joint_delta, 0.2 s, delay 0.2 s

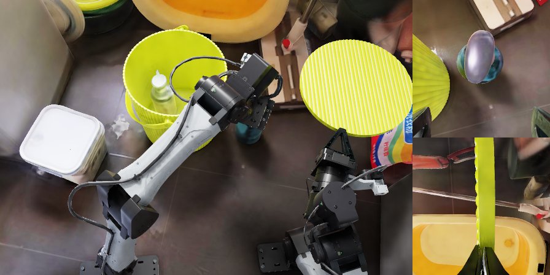R joints 11 12 31 -18 37 88, 198 -296 321, 90 -44 2, 1 -2 -100, 5. L joints -51 112 124 -72 -9 -19, 312 -115 276, 44 -29 -85, -51 -86 3, 79. Camera -102 19 1032, 41 -4 -91, -10 -100 0

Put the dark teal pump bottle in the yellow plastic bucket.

R500500500500500500495 L496470434579482522501
